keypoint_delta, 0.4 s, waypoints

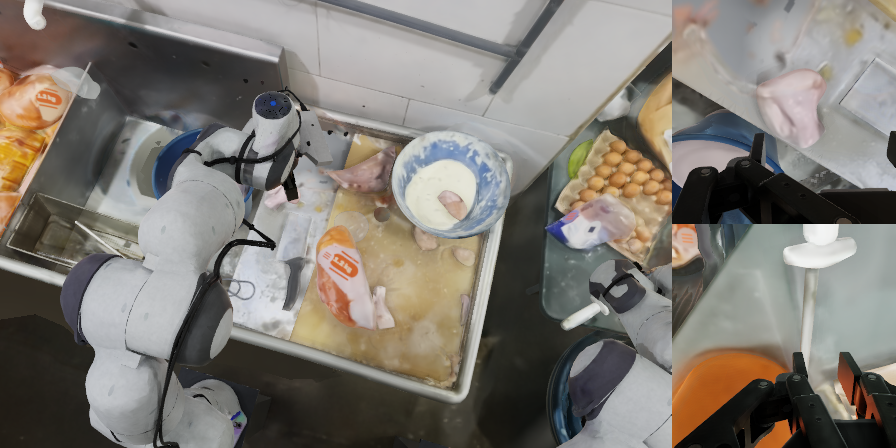R 755 1240 212, 23 97 11, -46 1 89, 29. L -125 1145 470, -3 100 -2, 32 -1 -95, 88. Camera 1518, 0 95 30, 100 0 0

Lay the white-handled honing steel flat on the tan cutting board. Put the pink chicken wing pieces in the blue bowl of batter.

R502502497501501499497500507 L492522510508502500504499508
